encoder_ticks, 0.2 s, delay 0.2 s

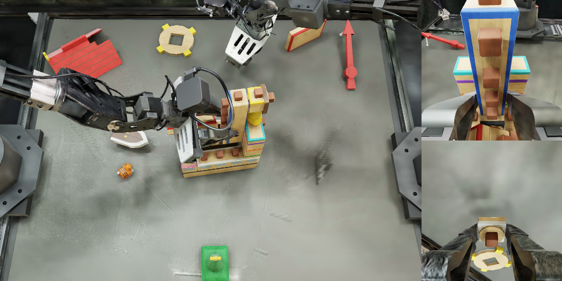R joints -32 22 4 -2 48 1, 254 -48 69, 13 24 -96, -86 51 1, 31. L joints 4 5 40 -11 -19 11, 58 -23 140, 14 -89 -43, -99 -15 -1, 31. Camera -267 12 839, 38 0 -92, 1 -100 0
1688,2296,2096,2030,2596,2061,31,2091,2107,2500,1921,1835,2177,31

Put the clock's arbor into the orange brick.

1662,2239,2133,2114,2621,2077,0,2091,2107,2500,1921,1835,2177,0
